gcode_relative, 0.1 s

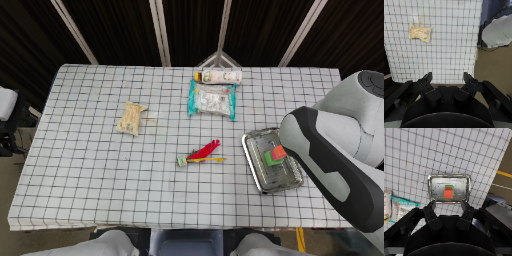R 346 -339 208, 1 1 -100, -97 -24 -1, 70. L 319 430 303, -1 -1 -100, -100 0 1, 85. Camera 124 -23 846, 38 1 -92, 2 -100 0

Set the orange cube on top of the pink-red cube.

T1 G91 G1 X-0.3 Y0.2 Z0.3
